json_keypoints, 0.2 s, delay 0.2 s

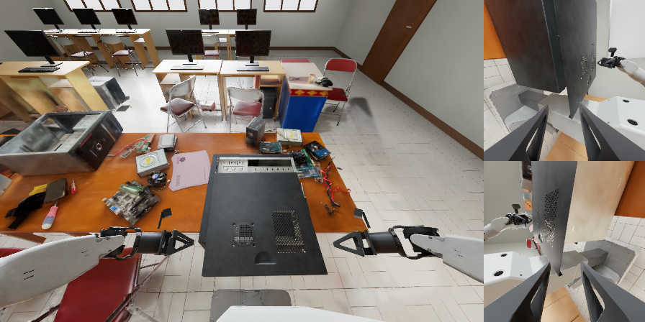R 287 -262 208, 7 85 -52, 14 -53 -84, 49. L 288 243 206, 11 -85 -52, -14 -53 84, 50. Base. Head 0 50. Camera 158 62 784, 65 0 -76, 1 -100 0
{"right": {"points": [278.8, -363.7, 271.1, 282.5, -243.5, 237.2, 292.3, -280.1, 179.3]}, "left": {"points": [274.7, 344.7, 268.2, 283.1, 224.4, 235.4, 292.7, 261.5, 176.6]}, "base": [0.0, 0.0, 0.000], "head": [0.000, 0.867]}

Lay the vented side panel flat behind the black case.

{"right": {"points": [266.8, -361.7, 266.3, 268.1, -241.8, 231.2, 273.0, -279.4, 172.4]}, "left": {"points": [265.1, 343.0, 263.3, 271.7, 223.1, 228.7, 277.0, 260.5, 170.2]}}
